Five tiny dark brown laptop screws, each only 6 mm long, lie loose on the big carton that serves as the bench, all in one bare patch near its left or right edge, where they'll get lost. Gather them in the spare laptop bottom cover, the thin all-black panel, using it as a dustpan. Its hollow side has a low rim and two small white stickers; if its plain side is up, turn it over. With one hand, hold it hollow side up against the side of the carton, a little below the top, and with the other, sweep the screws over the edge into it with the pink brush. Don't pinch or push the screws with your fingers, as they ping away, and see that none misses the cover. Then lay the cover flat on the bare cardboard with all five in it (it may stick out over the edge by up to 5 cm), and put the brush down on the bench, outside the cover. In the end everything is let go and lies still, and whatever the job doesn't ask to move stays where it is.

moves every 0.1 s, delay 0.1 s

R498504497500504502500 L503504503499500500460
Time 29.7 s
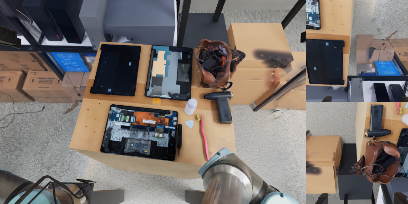C564 R594583332502588547400500503088 L410585335501589546400499504088

R496507494500509503500 L505508506498500500460
R489518486500521508500 L513520515496500500460
R484528479499533512500 L520531523494501500490
R475542469499548518500 L530547534491501500460
R468553461499561523500 L538559543489501500460
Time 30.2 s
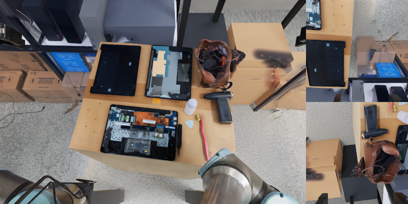C564 R591588329504589546403493522088 L413590338501590543400499504048

R463562455499571527500 L544569550487502500460
R461567451499577529500 L548575554485502500460
R459570449499580530500 L550579556484502501460
R457573447498584531500 L551581557484502501469
R455576444498587532500 L552580558484502501484
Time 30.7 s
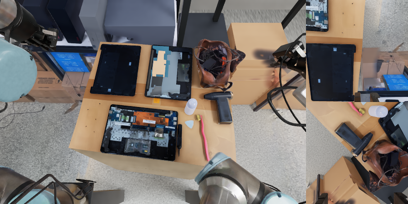C564 R580606316510591540445472578088 L427612354501596529400499506008

R453578442498590534500 L553580559485502500492
R452581439498594535500 L553580559485501500495
R449585437498597536500 L552580559485501500500
R448588435497601537500 L550576556485501500500
R446590433497604539500 L547572553486501500500
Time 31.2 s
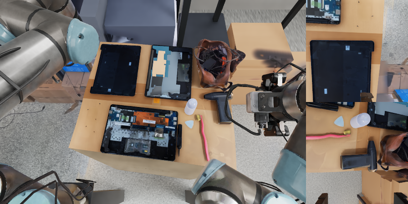C564 R569623303510595531519468593088 L443636371500599513400499508000

R447590434497603538500 L541563545488501500500
R447589435497602538500 L535554539490501500500
R452582440497593535500 L526541530492501500500
R456574447497584532500 L520531522494501500500
R466558460498565524500 L513520514496501500500
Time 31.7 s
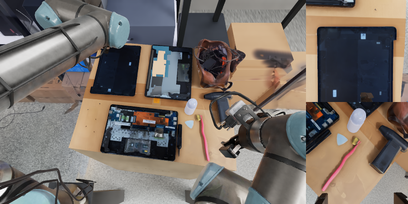C564 R556644288502597525587486547088 L454652383500600502400500509000

R477540474498545517500 L508512508
R487523486499525509500 L504506504
R494512493499513505500 L502503502
R497505497500506502500 L502501501
R499503499
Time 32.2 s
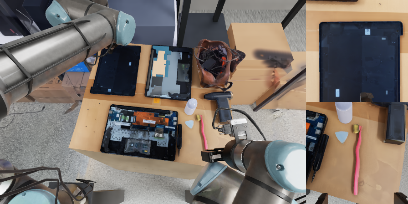C564 R551653281497597524599500511088 L456655385500600500400500510000

hold
hold
hold
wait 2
L505503500
L510506500
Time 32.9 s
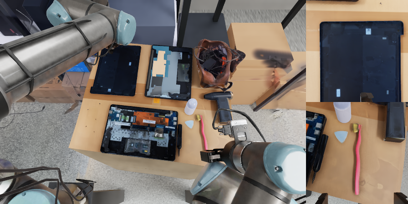C564 R550654281497597524600500509088 L456655385500600500400500510000

L525514499
L539523498
L554531496
L564537495500499501500
L567543495
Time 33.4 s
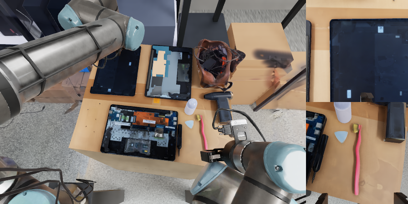C564 R551654281497597524600500510088 L467661385500600500400500510000

L568548495
L554552496
L541555497
L525551498
L514546498
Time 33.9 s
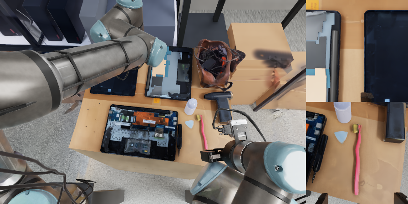C564 R551654281498597524600500510088 L484675383500600500400500509000

L506538498
L502531499
L497522499
L492516500
L487510500
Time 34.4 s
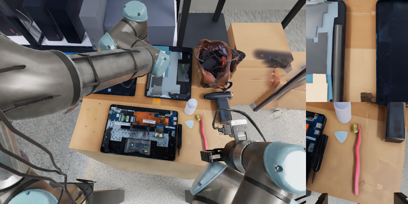C564 R551654281498597524600500510088 L485685383500600500400500509000

L482506501
L477504501
L474502501
L472501501
L471499502
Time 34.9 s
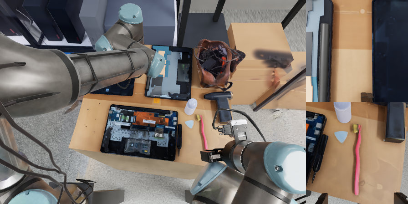C564 R551654281498597524600500510088 L480686383499600500400499509000

L473499502
L475499502
L482499501
L487500501
L492500500
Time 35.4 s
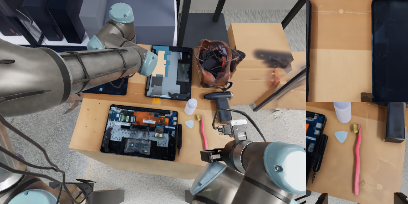C564 R551654281498597524600500510088 L473686384499600500400499509000

L495500500
L497500500
L497500500
L498500500
hold
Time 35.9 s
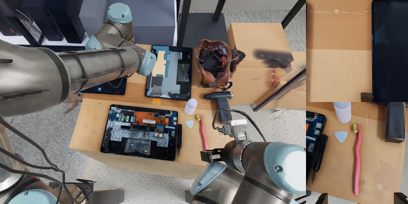C564 R551654281498597524600500510088 L472686384499600500400499509000

hold
hold
hold
hold
R500501501499500500460 L501493500500500499540
R500503502499500500460 L501487500500500499540
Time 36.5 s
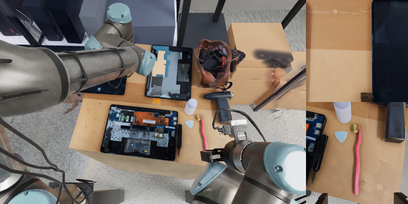C564 R551654281498597524600500510088 L472686384499600500400499509000

R499508507498501500460 L496476500500500496540
R499513510 L492467501500500493540
R498521516496502500460 L478469503499499486531
R498526521495502500474 L465474503499499480516
R498531525494502499488 L450481504498499472500
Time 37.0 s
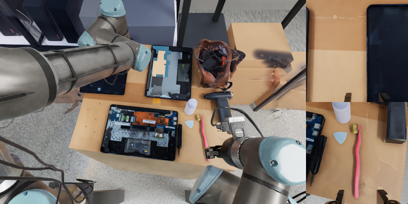C564 R550657284498598521600500509048 L468679384507600499401507508040

R497535528494502499489 L439486504498500467500
R497537528494502499495 L432488505498500463500
R497539528494503499500 L428488505499500461500
R497540525494502499500 L425489505499500460500
R497541522495502500500 L423490505498499459500
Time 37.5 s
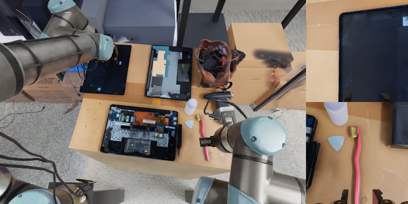C564 R550668293499599515600500506036 L449675386542591496409542507040

R498539516496502500500 L422490506498499457500
R499537511 L422491506498499456500
R500534506 L429499506498499454500
R500531503 L435506506498499453500
R500526501 L448517506498498451500
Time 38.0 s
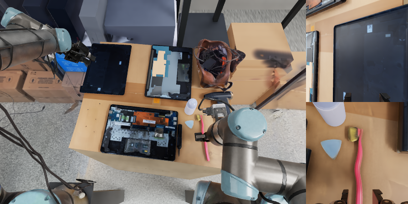C564 R549679297499599512600500505036 L427673387577563492437578505040

R500521500 L458526506498498451500
R500517500 L467531506498497453500
R500515500 L473533506498497456500
R500512500 L486529505498497463500
R500510500 L498526504498497469500
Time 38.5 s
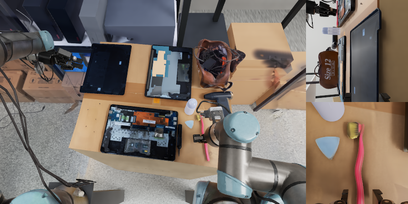C564 R549685297499599512600500505036 L416681388597520490480598502040

R501507500 L514519502499498477500
R501504500 L527513501499498485500
R501502500 L531508500499498492500
L530505500499499496500
L522503500
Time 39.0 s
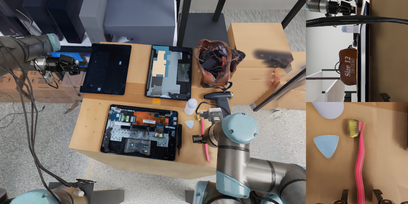C564 R549686297499599512600500505036 L421685388600501492499600500040

L515503499
L508502500
L505501500
L503501500
L502501500
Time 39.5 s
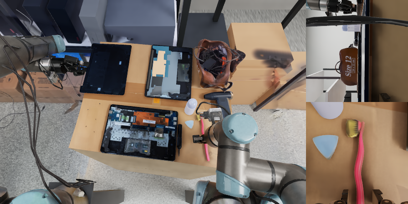C564 R550686297499599512600500505036 L425686388600500492500600499040

hold
hold
hold
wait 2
R500501500500500500464 L500501500500500500460
R500502500500500500464 L500502500500500500460
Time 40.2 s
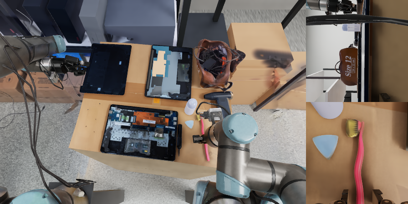C564 R550686297499599512600500505036 L425686388600500492500600499040

R500502500500500500464 L500502500500500500460
hold
R500501500500500500475 L500501500500500500469
R500501500500500500490 L499500500500500500484
R500494499500500500491 L498493501501500500493
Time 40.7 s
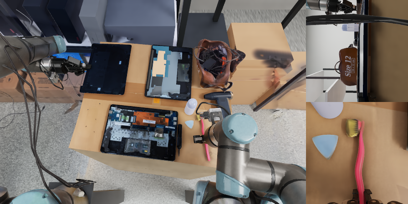C564 R550687297499599512600500505009 L425686388600500492500600499007

R501488499500500500491 L496487501501500500493
R502469497 L489477496501500500493
R504452498 L481468491
R506431496 L466471476
R507416495 L454478460500501500493
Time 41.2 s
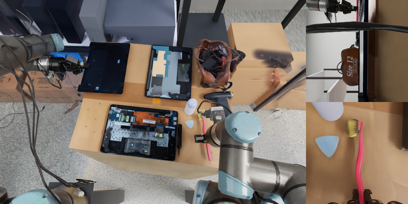C564 R550679297499599511600500505009 L422682387600500492500600500007

R501410495500497500491 L442487446
R495408496500495500491 L434493435500502500493
R474423501500487500491 L429497429
R456438507500480500491 L427499425500502500493
R433461515500472500491 L425499424500502500493
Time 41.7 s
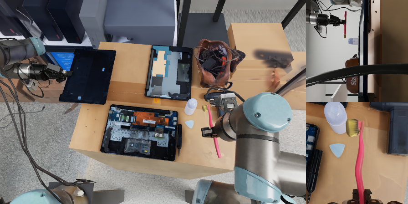C564 R548654296498599511599501511009 L403679369600500490500600500007

R416479521500466501491 L425500423500503500493
R404493526500461501491 L425500423
R396501529500458501491 L426500423
R392505530500457501491 L432501429
R389507530500456501491 L439502435500502500493
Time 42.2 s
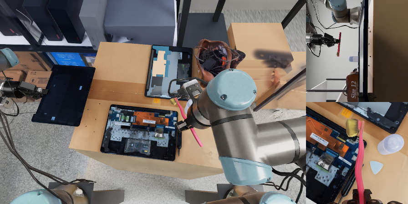C564 R522650304493599509588501548009 L380680347599500488500600499007

R389509530500456501491 L456512449
R388509530500456502491 L471522462
R388509530500456502491 L485525475
R388509530500456502491 L494525485
R392509529500457501491 L498518492
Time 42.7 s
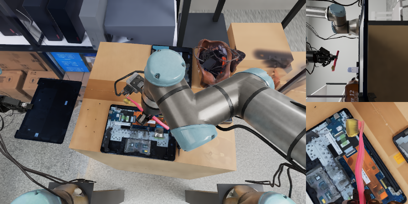C564 R489652314489599505557503582009 L369685335599500487500600500007

R397509528500459501491 L500512495
R409508524500464501491 L500506497
R421507521500468501491 L500503498
R440505515500476501491
R455504512500482501491
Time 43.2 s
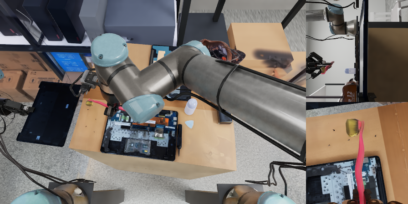C564 R462654322487599500522503597009 L369688334599500487500600500007

R472502507500489500491
R483501505500493500491
R491500502500496500491
R495499501
R498499501
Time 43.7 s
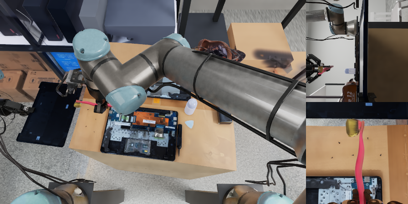C564 R455655324487599498513503599009 L369688333599500487500600499007

hold
hold
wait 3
R504503504500500496491 L502505500
R507507508499499492491 L504510499500499500493
R518516520499498480491 L508517497
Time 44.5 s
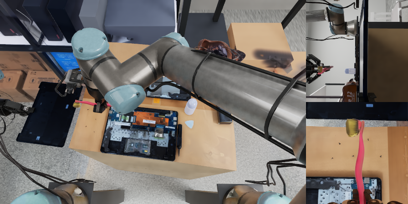C564 R455655325488599498512503599009 L370688333599500487500600499007

R527523529498496469491 L511522496500498500493
R535530538498494460491 L511519496
R541533544497493454491 L511514497
R537533542497493456491 L509509498
R531532539498493461491 L508505499
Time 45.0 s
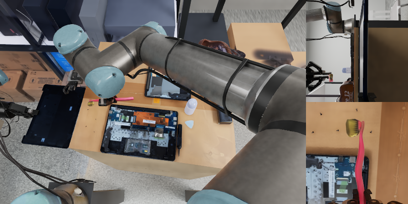C564 R464663335524597495508503600009 L372693332599500488500600500007

R518529528498495472491 L505503500
R506527519499496482491 L504502500
R495521511500498490491 L502501500
R488515507500499495491
R483510504
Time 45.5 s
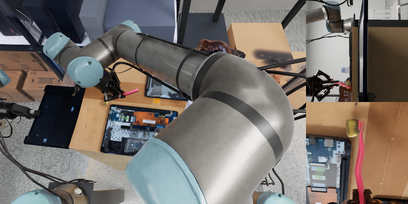C564 R468671341546589495504503600009 L373694332599500489500600500007

R480506503
R474503503
R467502503
R462501504
R458501504
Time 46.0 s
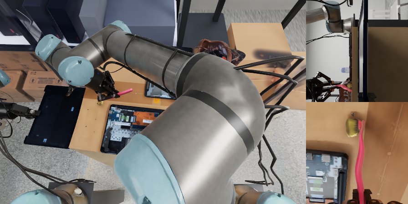C564 R460672343547588495504503600009 L373694332599500489500600500007

R456501504
R455501504
R454501504
R454501504
R461501504
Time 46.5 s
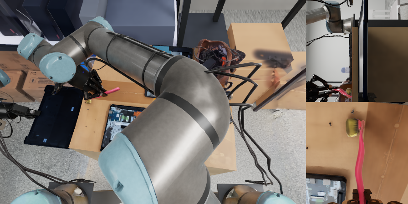C564 R447673345547588495504503600009 L373694332599500489500600500007

R467501503
R480496500
R491490498
R510487490500500499491
R526485484500500498491
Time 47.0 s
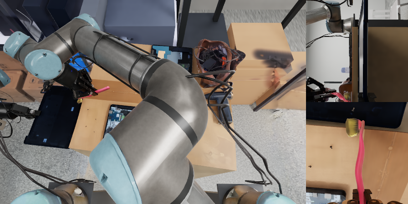C564 R440672345547588495504504600009 L373694332599500489500600500007

R542486477500500497491
R554489473500500497491
R552495474500500497491
R547499476
R530506483
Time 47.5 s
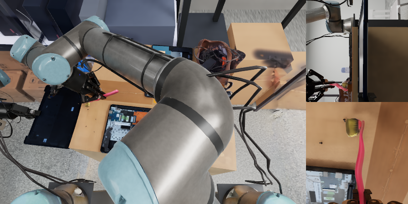C564 R453669338550587495504504600009 L373694332599500489500600500007

R515512489
R501513495
R491511499
R485508500
R480506501
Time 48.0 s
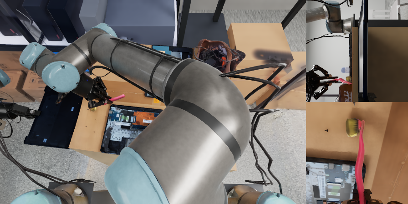C564 R455672335550586495504504600009 L373694332599500489500600500007

R473503502
R467502503
R461502504
R458502504
R462502503
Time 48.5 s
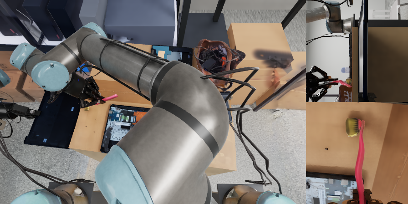C564 R446672337550586495504504600009 L373694332599500489500600500007

R468502503
R478501501
R486501501
R493501500
R496501500
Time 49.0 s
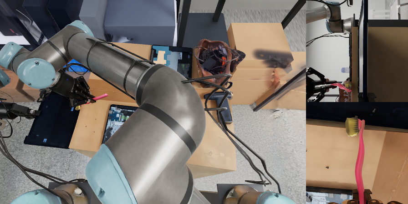C564 R438672337550586495504504600009 L373694332599500489500600500007

hold
hold
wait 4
R504495498
R507489497
R521486491500500499491
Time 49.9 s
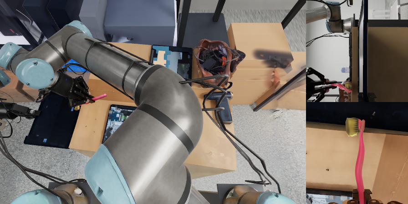C564 R438673337551586495504504600009 L373694332599500489500600500007

R534482485
R550485479
R562489475501500498491
R568493472
R570495471
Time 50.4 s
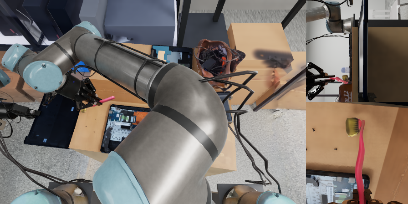C564 R450669331552585495504504600009 L373694332599500489500600500007

R561498475
R552501478500500499491
R533507485
R517513491
R502513496
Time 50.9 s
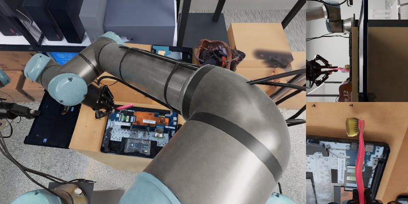C564 R465670324553585495505503600010 L373694332599500489500600500007

R492511500
R485508501
R481505502
R474503503
R468502503
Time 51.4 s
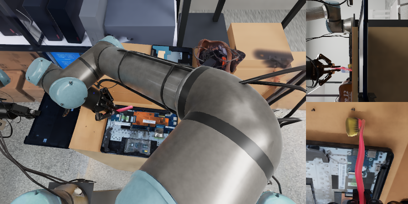C564 R462672324553585495505503600010 L373694332599500489500600500007

R462501504
R458501505
R456500505
R455500505
R454500505
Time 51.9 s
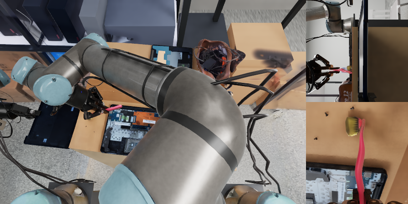C564 R450673326553585495505503600009 L373694332599500489500600500007

R454500505
R461500504
R468501503
R481495500
R491490498
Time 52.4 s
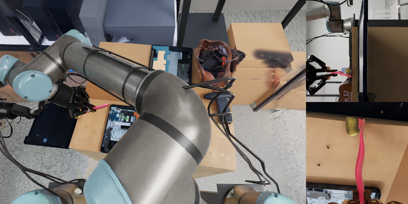C564 R438673327553585495505503600009 L373694332599500489500600500007

R510486492500499499491
R526484487500498499491
R543486481500497498491
R556489477500496498491
R557493477500496498491
